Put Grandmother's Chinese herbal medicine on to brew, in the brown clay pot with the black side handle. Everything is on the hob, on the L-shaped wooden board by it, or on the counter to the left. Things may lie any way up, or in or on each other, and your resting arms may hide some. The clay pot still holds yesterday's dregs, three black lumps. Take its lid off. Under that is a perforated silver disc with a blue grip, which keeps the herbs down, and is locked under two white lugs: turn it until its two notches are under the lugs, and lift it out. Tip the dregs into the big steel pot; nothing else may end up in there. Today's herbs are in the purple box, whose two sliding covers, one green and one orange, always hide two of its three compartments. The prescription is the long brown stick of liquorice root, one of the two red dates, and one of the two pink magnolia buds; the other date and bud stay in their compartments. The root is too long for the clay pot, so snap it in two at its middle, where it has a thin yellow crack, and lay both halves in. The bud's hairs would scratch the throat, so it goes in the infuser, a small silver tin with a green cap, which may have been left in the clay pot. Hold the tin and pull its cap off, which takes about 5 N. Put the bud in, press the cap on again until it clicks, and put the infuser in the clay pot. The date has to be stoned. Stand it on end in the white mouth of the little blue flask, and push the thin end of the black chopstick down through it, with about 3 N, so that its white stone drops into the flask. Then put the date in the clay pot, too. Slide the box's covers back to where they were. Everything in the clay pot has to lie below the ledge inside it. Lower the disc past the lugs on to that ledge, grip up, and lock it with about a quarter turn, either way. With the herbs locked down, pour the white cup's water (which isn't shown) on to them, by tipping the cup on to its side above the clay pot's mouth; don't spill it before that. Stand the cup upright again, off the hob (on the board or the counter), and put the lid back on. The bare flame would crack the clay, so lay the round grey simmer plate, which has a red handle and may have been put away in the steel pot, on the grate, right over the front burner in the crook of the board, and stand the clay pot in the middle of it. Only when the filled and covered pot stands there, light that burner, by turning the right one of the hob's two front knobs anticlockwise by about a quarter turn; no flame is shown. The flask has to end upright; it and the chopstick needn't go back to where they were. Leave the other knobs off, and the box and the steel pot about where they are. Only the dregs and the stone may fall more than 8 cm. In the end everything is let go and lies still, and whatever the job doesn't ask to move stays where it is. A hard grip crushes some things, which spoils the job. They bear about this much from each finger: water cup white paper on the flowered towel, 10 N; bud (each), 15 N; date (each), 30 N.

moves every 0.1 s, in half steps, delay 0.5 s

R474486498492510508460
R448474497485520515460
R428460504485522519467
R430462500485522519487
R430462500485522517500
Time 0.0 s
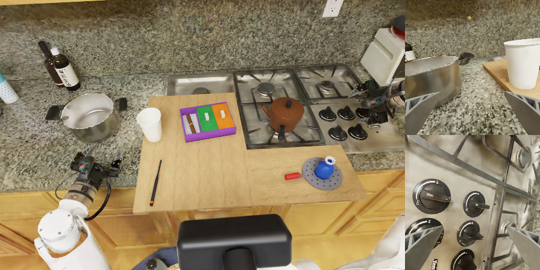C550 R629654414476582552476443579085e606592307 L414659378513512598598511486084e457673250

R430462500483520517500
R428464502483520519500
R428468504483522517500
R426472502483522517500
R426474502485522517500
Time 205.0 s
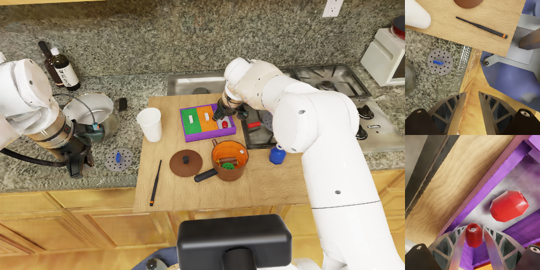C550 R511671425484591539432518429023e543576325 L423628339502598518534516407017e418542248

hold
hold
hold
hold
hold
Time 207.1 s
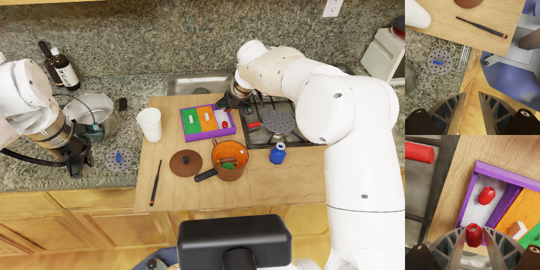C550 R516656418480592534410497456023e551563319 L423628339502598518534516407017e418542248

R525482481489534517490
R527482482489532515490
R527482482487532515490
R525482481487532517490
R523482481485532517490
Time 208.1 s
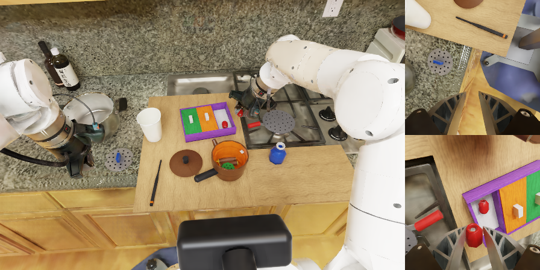C550 R527650405470592526408465518023e561554312 L423628339502598518534516407017e418542248

R525486481483530519490
R525488481483530519490
R525492481483530519490e555510489
R525494479481528519490e559514487
R523494479481528523490
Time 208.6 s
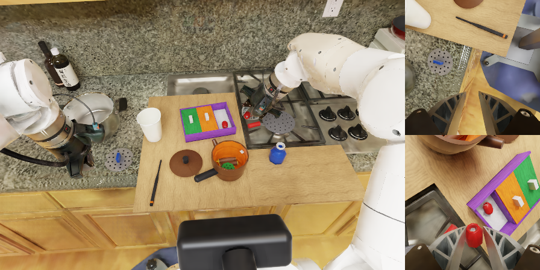C550 R531648400463590522422457545023e567553310 L423628339502598518534516407017e418542248

R527498482481530523490
R525500479481528523490
R525498477481526523490
R525496477481526523490
R527496478481526523490
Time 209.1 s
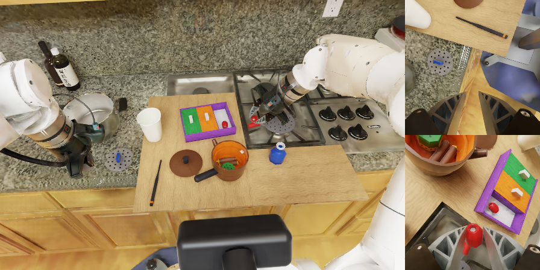C550 R537646395453587517444456570023e577554307 L423628339502598518534516407017e418542248

R525496477480526525490
R525498477480524527490
R525498477480524527490
R527500480480524525490
R525498477480522527490
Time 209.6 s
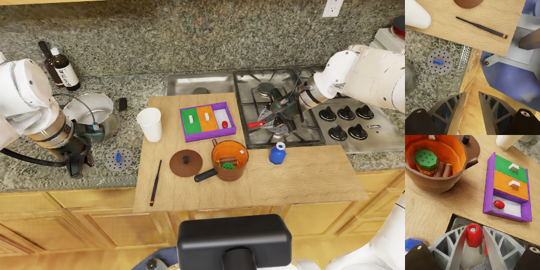C550 R542647389441579515471462588023e587557304 L423628339502598518534516407017e418542248

R525496477480522529490
R527500476480522529490
R525500475482522529490
R523500477484520527490e546538467
R519496481486516525490e540534468
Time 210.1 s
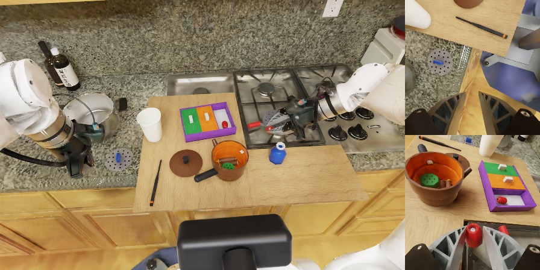C550 R548646382426565516500477597023e599563299 L423628339502598518534516407017e418542248

R515494485491514521490
R511498491493508512490
R508496494495506510490
R508494494495508512490
R511498491493508512490
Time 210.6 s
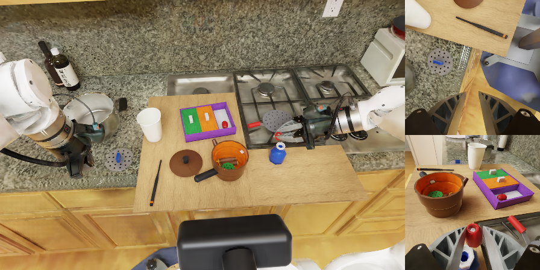C550 R553647377417551520519493598023e607570294 L423628339502598518534516407017e418542248

R511496491493508512490
R510494493493508514490
R506496494495506510490
R504498498
hold
